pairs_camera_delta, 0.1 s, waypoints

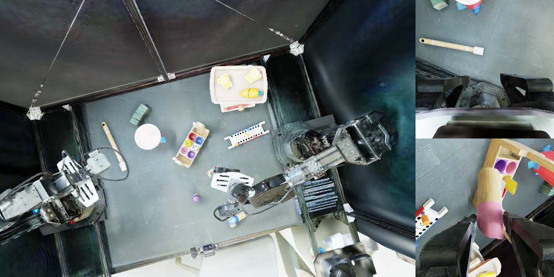R 40 110 811, -41 -21 89, -88 -18 -44, 25. L -360 127 741, 8 3 100, 61 79 -7, 45. Camera 1002, 0 -9 -100

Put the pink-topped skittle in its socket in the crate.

R: position x=-58 y=-23 z=+3 rotation rx=+6.4 ry=+3.1 rz=-24.3 grip=-25 | L: position x=+0 y=-1 z=+0 rotation rx=+0.1 ry=+0.3 rz=+0.2 grip=+1
